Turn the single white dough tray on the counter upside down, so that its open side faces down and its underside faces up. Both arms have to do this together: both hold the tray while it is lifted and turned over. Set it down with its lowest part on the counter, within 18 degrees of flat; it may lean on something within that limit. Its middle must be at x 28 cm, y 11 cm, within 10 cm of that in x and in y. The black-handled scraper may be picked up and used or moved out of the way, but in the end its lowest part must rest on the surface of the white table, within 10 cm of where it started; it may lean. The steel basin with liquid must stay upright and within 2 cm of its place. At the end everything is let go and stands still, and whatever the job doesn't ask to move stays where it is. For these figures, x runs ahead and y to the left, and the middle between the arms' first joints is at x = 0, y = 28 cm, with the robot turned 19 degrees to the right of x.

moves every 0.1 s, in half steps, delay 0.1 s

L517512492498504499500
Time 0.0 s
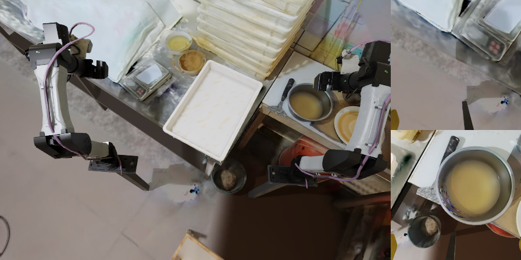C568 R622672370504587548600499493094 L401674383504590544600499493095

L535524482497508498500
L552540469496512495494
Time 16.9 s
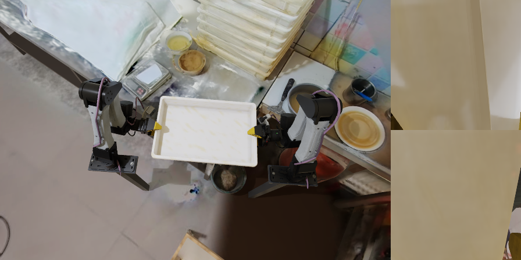C568 R559742346401511503511599496072 L460740351598505479502401488073

R500480500510496506489 L502498501485492509489
R500484500510496506489 L503500502491494506489
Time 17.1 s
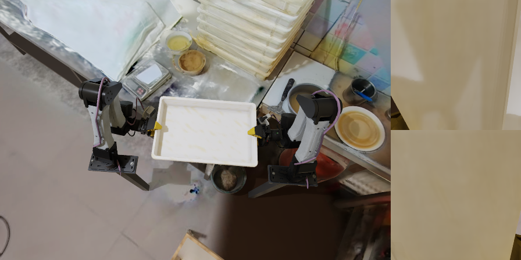C568 R559742346401511503510599495065 L460739351598504479503400493066

R500484500510494506489 L502502504496494507489
R499482502510494506489 L502502504499494506489
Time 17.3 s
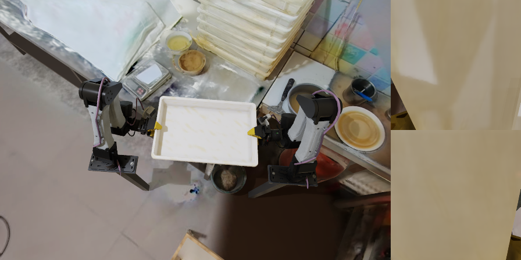C568 R559742346401511503511599494057 L460740351598504479503400495060

R499482502512494507489 L502500504501494506489
R499482502512494507494 L502500504500494507494
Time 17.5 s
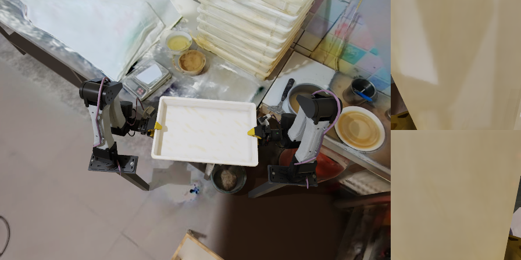C568 R559742346401511503511599495057 L460740351598504479503400494060

R499482502512494507494 L502500504499494506494
R500482500512494507494 L502500504499494506494
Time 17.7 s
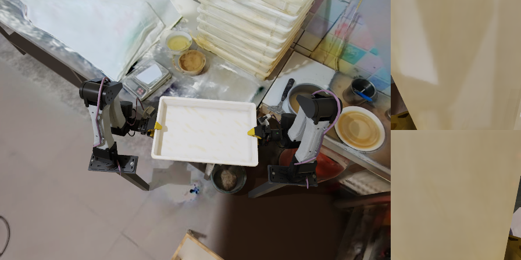C568 R559742346401511503511599495057 L460740351598504479503400494060

R500482500512494507504 L502500504499494506504
R500482500512494507500 L502500504500494507500
R499482502512494507500 L502500504500494507500
R500482500512494507500 L502500504499494506500
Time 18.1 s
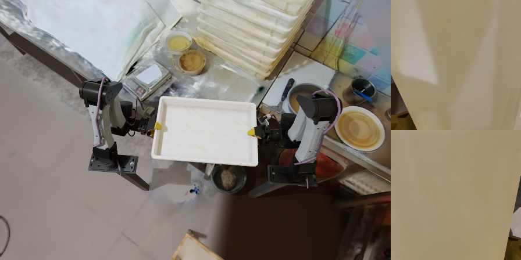C568 R559742346401511503511599495057 L460740351598504479503400494060

R499482502512494507500 L502500504499494506500
R499482502512494507500 L502500504499494506500
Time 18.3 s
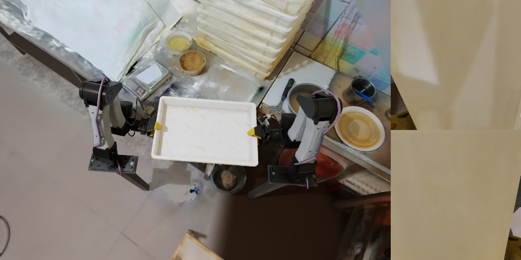C568 R559742346401511503511599495057 L460740351598504479503400495060

R499482502512494507500 L502500504500494504500
R499470502512494507500 L504488505496494507500
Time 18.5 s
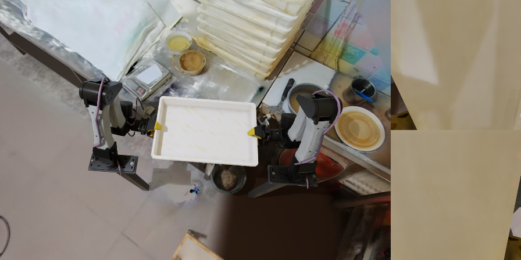C568 R559742346401511503511599494057 L460740351598504479503400495060

R501458503515494507500 L503478507491494506500
R501436506528494508500 L505458508504494505500
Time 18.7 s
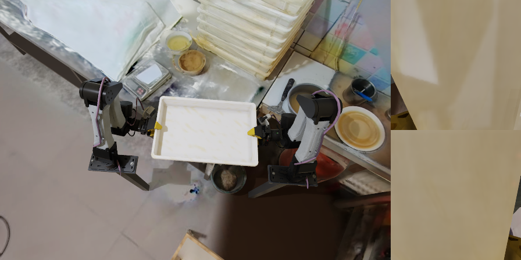C568 R559741346401511503511599494057 L460739351598504479503400495060

R501420506541494507500 L505442510520494503500
R503410507554494503500 L506434509532494501500
